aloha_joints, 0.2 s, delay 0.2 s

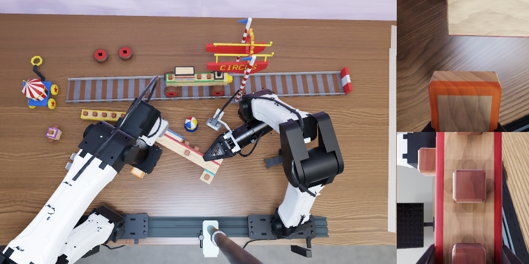R joints 16 116 65 -83 -72 -52, 192 -25 143, -48 85 -22, 21 -13 -97, 31. L joints -31 71 66 -76 2 -1, 186 138 197, 11 -11 -99, -47 -88 4, 31. Camera 40 21 912, 28 -2 -96, 0 -100 2
[-0.534, 1.242, 1.144, -1.335, 0.034, -0.025, 0.32, 0.280, 2.018, 1.130, -1.453, -1.258, -0.915, 0.32]

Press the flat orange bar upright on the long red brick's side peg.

[-0.730, 1.353, 1.324, -1.347, -0.035, -0.233, 0.00, 0.280, 2.018, 1.130, -1.453, -1.258, -0.915, 0.00]
